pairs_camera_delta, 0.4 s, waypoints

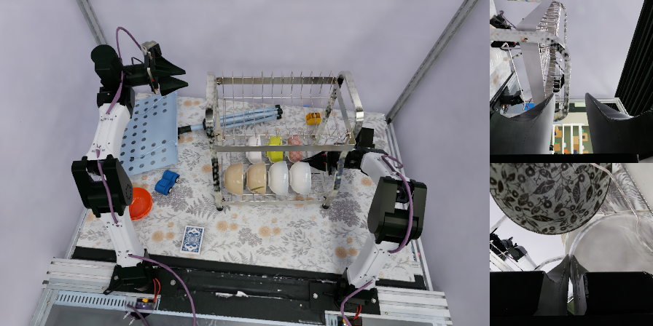R 206 -6 971, -82 -7 57, 15 93 33, 5. L -170 -232 770, 98 -17 10, -2 -56 -83, 37. Camera 954, 2 -52 -85

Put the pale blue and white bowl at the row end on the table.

R: position x=+1 y=+3 z=+2 rotation rx=+0.6 ry=+0.7 rz=-0.1 grip=-5 | L: position x=+10 y=+6 z=-6 rotation rx=+2.7 ry=+0.5 rz=+2.1 grip=+1
